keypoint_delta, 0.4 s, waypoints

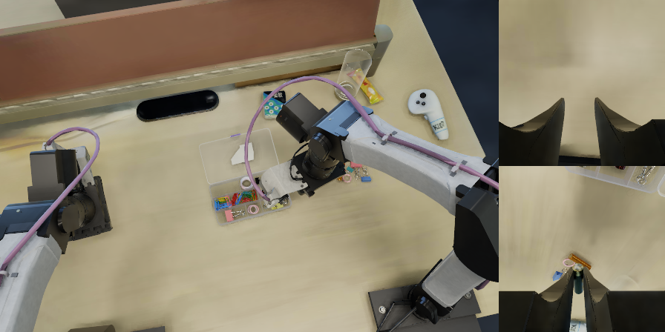R 152 783 302, -7 100 -1, -50 -3 87, 10. L -294 759 194, -11 92 38, 97 0 26, 30. Camera 868, 0 92 38, 100 0 0

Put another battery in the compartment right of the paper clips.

R418518496498498503513500489 L500500500496500499504500501
